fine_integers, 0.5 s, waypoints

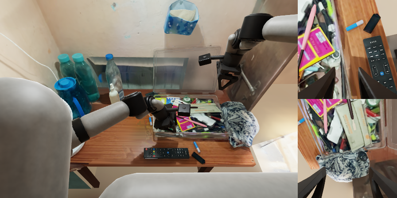R 526 -233 242, 0 0 -100, 96 -26 0, 62. L 406 -46 102, -9 -57 -82, -97 22 -5, 33. Base. Camera 65 61 619, 70 -1 -72, -1 -100 0
52571,-23317,24220,-24929,-19049,11,6209,40570,-4648,10198,16328,-20727,5699,3256,0,0,0

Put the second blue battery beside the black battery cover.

52564,-23307,24204,-24927,-19048,12,6205,50471,7695,8884,18612,-17821,7257,3330,0,0,3
